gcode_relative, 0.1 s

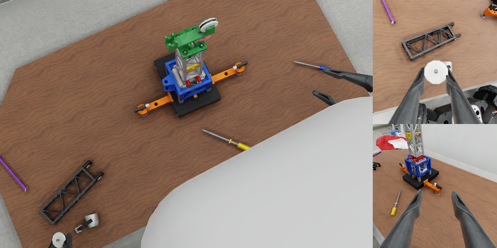R 214 -223 167, 79 59 -18, 60 -80 1, 35. L 185 251 91, 69 -36 -62, -20 -93 32, 23. Camera 151 45 817, 15 -8 -99, -45 -89 0

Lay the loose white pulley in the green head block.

T1 G91 G1 X-1.7 Y5.6 Z-0.6 A0.7 B-1.2 C1.1 S37.2
T2 G91 G1 X-0.1 Y-5.4 Z2.3 A-1.2 B0.2 C-0.7 S0.0
